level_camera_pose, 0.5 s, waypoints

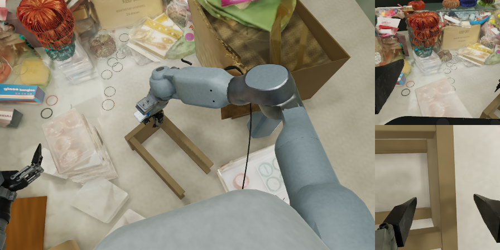R -161 1024 439, -31 95 -2, -68 -20 70, 69. L -419 650 213, -5 26 96, 100 -1 5, 101. Camera 1186, 0 93 38, 100 0 0
R460756360469595498432480570069 L395663303495526596600499505101

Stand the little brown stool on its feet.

R456772360471596498432481571070
